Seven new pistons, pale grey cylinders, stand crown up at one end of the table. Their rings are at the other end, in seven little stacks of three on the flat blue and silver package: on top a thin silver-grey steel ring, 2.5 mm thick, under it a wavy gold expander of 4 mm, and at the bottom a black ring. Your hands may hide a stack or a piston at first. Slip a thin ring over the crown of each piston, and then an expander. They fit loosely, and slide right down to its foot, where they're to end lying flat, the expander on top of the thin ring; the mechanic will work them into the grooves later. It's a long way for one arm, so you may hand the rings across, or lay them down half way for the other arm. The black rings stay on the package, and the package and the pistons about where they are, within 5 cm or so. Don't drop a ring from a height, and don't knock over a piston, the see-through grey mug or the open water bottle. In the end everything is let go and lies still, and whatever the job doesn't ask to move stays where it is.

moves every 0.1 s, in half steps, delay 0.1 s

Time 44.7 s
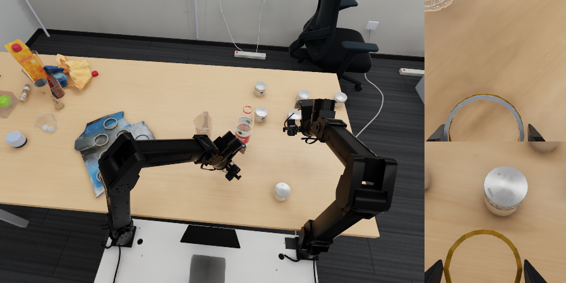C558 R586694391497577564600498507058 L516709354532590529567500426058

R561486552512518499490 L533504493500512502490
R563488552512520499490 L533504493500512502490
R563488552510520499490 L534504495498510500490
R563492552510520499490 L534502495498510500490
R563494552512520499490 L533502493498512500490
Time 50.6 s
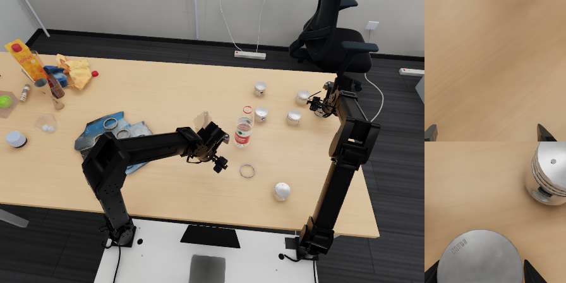C558 R622710424517582555595501470061 L499706362526591533577500437072

R500490498498500500511 L453496516500484500500
R500476498 L452498514500484500500
R495454495500494500500 L450500513500484502500
R489438488502488500500 L450498513500486502500
R469442477504486501500 L450498513500486500500
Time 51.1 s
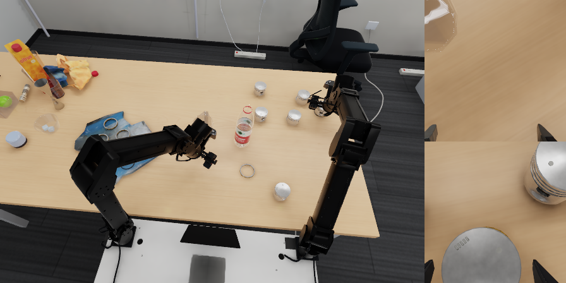C558 R622704423515582555596501472072 L488706366523591536584500445072

R454458464504484501500 L449500511500486500500
R446482458502484501500 L451500511500486500500
R441488462504482501500 L454498512500486500500
R439488462506482500500 L454498512500486500500
R441488462506484499500 L453500510500486500500
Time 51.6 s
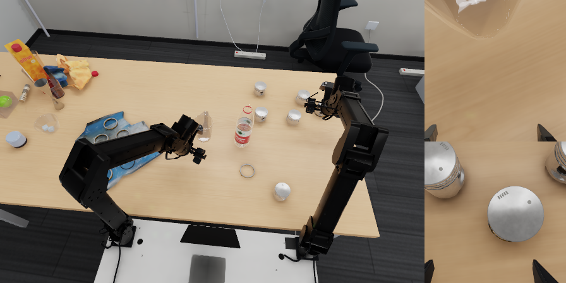C558 R611700412508581557599502483072 L477705369519590538590500455072

R441492464506484499500 L451500509500486500500
R443494463506482500500 L451500511500486500500
R442496461506482500500 L454500512500488500500
R442498461506484500500 L453500510500488500500
R441498464506484500500 L453500510500488500500
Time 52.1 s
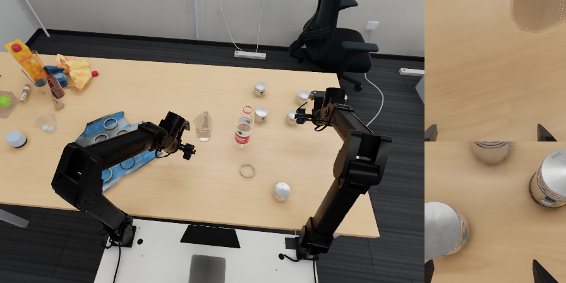C558 R598700402501580560600502495072 L466705372515590540594500466072

R442500461506484500500 L453500510500488500500
R442500461506484500500 L453500510500488500500
R441502462504482501500 L453500510500488500500
R441504462504482501500 L453500510500488502500
R442506461504484501500 L453500508500488502500
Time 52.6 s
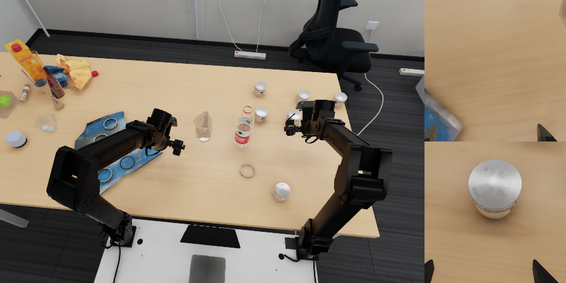C558 R584701391494579561600502507072 L455705375510590542597500475072

R442506461504484501500 L453500508498486500500
R442504461506484500500 L453500508498486500500
R442506459504484501500 L453500508498488500500
R442506459504484501500 L453500510500488500500
R444506459504484501500 L453498510500488500500
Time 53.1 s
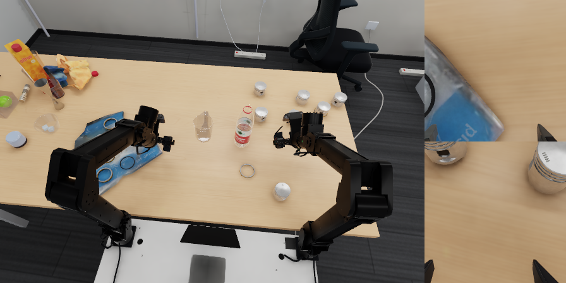C558 R571704380486577562598502520072 L444705378506590542599500486072

R444506461504484501500 L455498510500488500500
R444506461504486501500 L455498511500488500500
R444506459504486501500 L455500511500488500500
R446506458504486501500 L455502510498488500500
R446508458504486501500 L453500510498488500500
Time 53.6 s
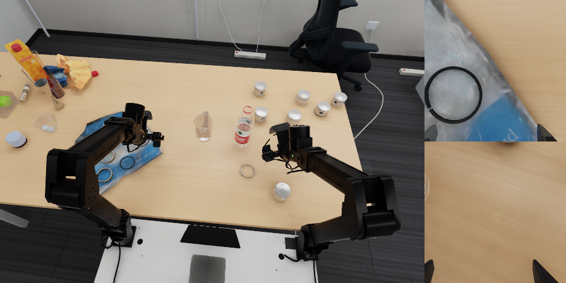C558 R559706371478576562595502531072 L435704380502590543600500495072

R446508458504488501500 L453500510500486500500
R446506460502488501500 L455502510498486500500
R446504460502488501500 L455502510498488500500
R446506458502488501500 L455500510500488500500
R445508456504486501500 L454502508500488500500
